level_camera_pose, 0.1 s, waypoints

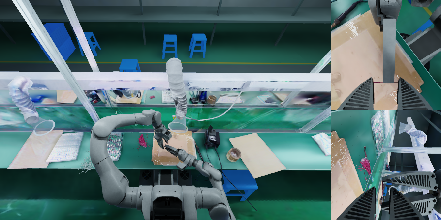R 16 1076 500, -81 17 56, -14 -99 10, 29. L 1 1067 517, 21 97 -14, -57 0 -82, 50. Camera 1214, 0 77 64, 100 0 0
R504769375419517556486401510029 L500767379521597486443500418050

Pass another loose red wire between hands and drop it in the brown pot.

R503769377420517557486402510030 L500767379521597486443500418044
